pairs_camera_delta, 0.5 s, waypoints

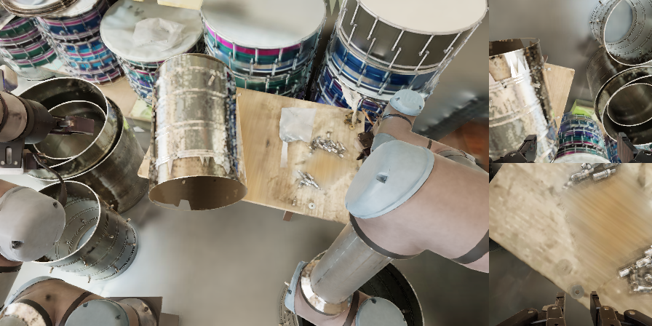R 409 -6 1018, -1 48 88, -36 -82 45, 31. L -371 -72 630, 0 -1 100, -100 0 0, 87. Camera 954, 1 -48 -88

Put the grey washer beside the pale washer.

R: position x=+5 y=+23 z=+50 rotation rx=+0.0 ry=+0.5 rz=+0.8 grip=-1 | L: grip=+1
